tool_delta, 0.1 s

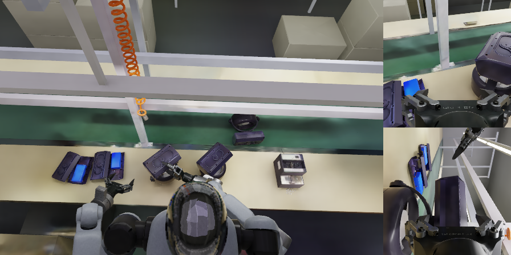R -125 1175 458, -89 0 45, 0 -100 0, 92. L -315 1165 401, 23 58 78, 96 2 -29, 102. Camera 1341, 2 86 51, 100 -2 0

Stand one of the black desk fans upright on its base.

R499499500500499500459
